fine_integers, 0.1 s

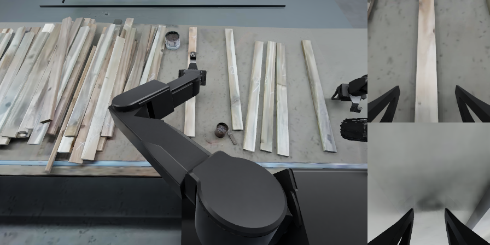R 512 -499 20, 21 -5 -98, 15 99 -1, 42. L 577 247 94, 65 -3 -76, -4 -100 0, 80. Camera -3 277 752, 45 1 -89, 1 -100 -1
51159,-49880,1999,2233,29182,-429,4211,57727,24660,9395,29319,-538,10840,7950

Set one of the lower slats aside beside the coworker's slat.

51362,-49484,2018,2203,29104,-398,8142,57732,24650,9381,29317,-541,10841,8080
